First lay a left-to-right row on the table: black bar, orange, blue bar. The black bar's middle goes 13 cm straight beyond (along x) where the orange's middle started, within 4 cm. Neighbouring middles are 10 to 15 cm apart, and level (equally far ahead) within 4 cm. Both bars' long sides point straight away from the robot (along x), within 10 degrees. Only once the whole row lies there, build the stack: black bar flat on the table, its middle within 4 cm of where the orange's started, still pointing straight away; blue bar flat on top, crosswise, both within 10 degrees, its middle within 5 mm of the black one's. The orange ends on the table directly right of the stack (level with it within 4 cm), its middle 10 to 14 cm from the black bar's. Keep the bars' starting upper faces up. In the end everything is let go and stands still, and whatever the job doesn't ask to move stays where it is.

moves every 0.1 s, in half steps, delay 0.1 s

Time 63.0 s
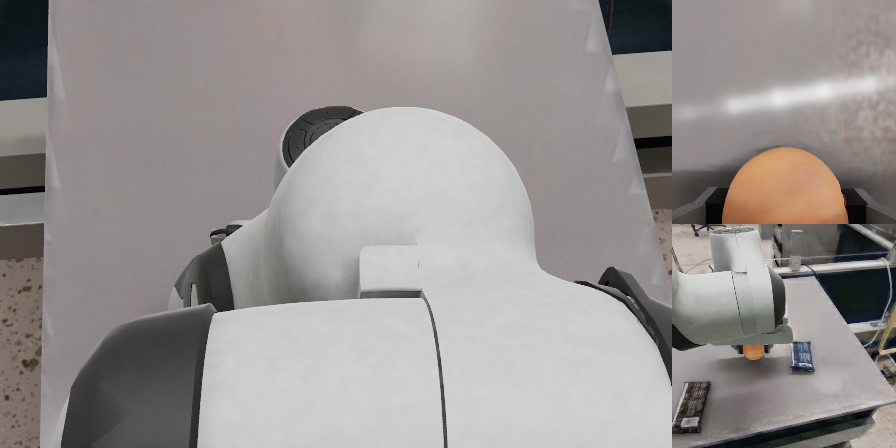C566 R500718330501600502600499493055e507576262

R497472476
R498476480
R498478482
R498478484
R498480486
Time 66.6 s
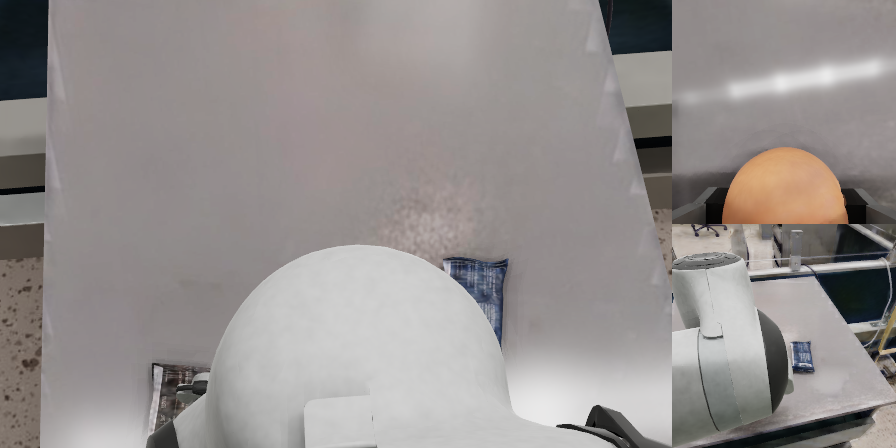C566 R495717296500600499600500492055e504567249

R494522497
R494524497
R494522499
R494518499
R494514501502502498523
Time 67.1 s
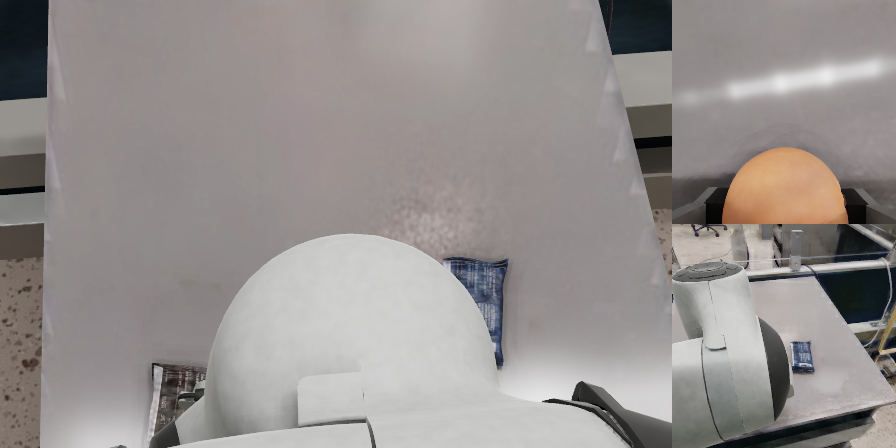C566 R495720295500600499600500492055e503568251

R494510503504502498523
R495508505504502500516
R495508505
R494508503
R496508502
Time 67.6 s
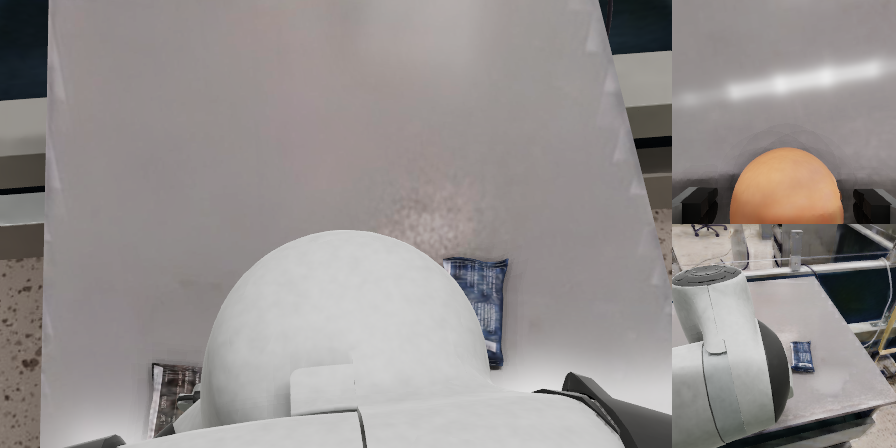C566 R495720295500600500600500492077e502569252

R498506502
R498504502
hold
R498500504
hold
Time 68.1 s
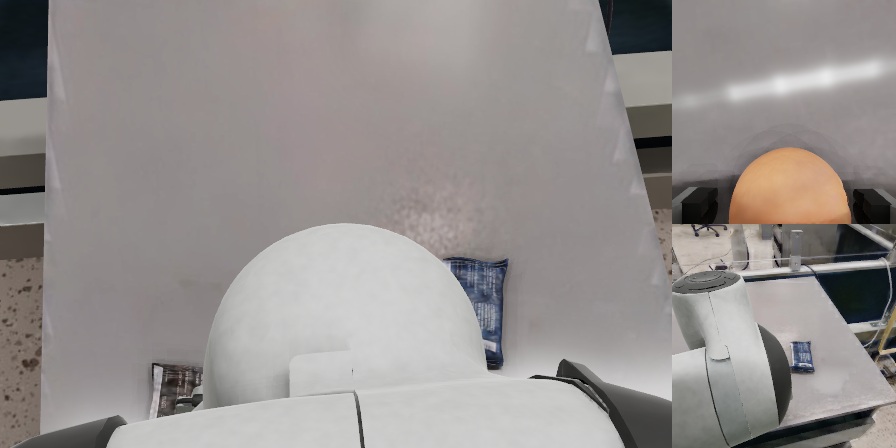C566 R495721295500600500600500491077e502570253

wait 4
R500488498
R500476498
R508448503
R517422508
R543414521
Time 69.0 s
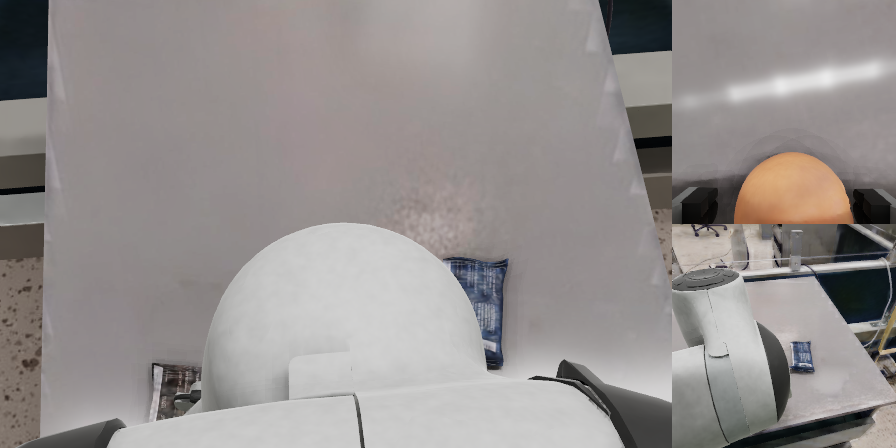C566 R494719296499600500600501491077e503569251

R568414532
R581428535
R587450536
R585468536
R581478539
